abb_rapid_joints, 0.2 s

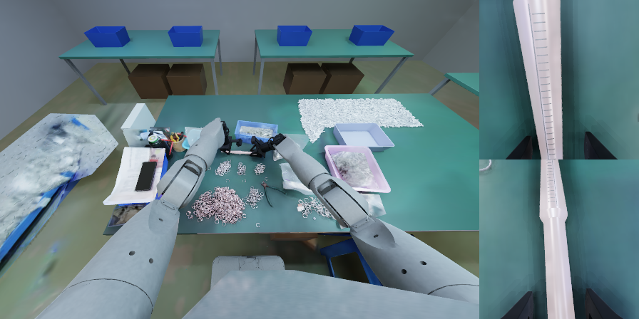R joints -42 -13 41 41 2 -3 59, 732 -20 19, 15 73 -67, 98 -18 2, 34. L joints 51 8 -39 -29 -45 -2 75, 745 129 14, -6 -18 -98, -98 18 2, 33. Torso joints -288. Base. Camera 160 59 763, 57 0 -82, -1 -100 0
T_ROB_R: MoveAbsJ [-41.7,-12.7,40.9,40.8,2.2,-3.0,58.8], vmax, fine, tool0;
T_ROB_R: g_MoveTo 33.7;
T_ROB_L: MoveAbsJ [51.0,8.0,-39.0,-29.4,-44.6,-1.8,75.2], vmax, fine, tool0;
T_ROB_L: g_MoveTo 32.6;
Set_torso [-288.0];
Set_base [0.0,0.0,0.0];

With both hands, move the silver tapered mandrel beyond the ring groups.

T_ROB_R: MoveAbsJ [-41.5,-12.9,40.8,42.0,2.1,-3.9,59.2], vmax, fine, tool0;
T_ROB_R: g_MoveTo 34.1;
T_ROB_L: MoveAbsJ [50.7,8.3,-39.0,-30.8,-44.6,-0.8,76.0], vmax, fine, tool0;
T_ROB_L: g_MoveTo 34.2;
